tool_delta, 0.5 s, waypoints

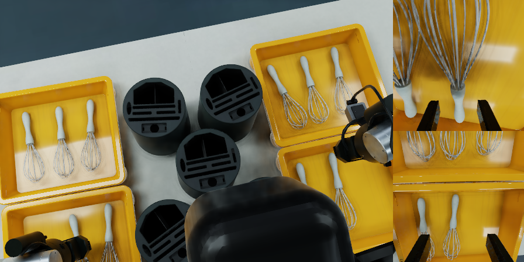R 382 942 174, 2 100 4, 98 -3 17, 63. L -313 1049 -59, 7 99 13, -94 10 -32, 41. Camera 1097, 0 97 23, 100 0 0

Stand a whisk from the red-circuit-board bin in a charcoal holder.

L500500523500500500484
